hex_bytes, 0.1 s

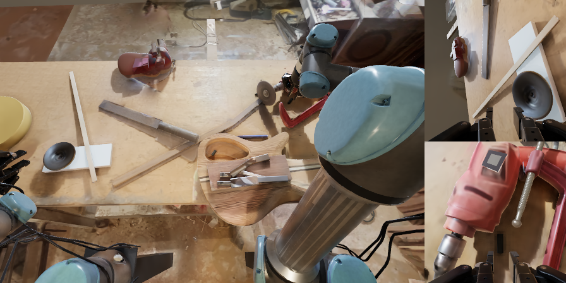R 342 691 561, 11 99 13, 79 0 -61, 23. L -555 591 235, 17 57 80, -12 82 -56, 30. Camera 757, 1 90 45, 100 -1 0

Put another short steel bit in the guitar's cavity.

8047FF84D800800800BE4800800800800800800A88
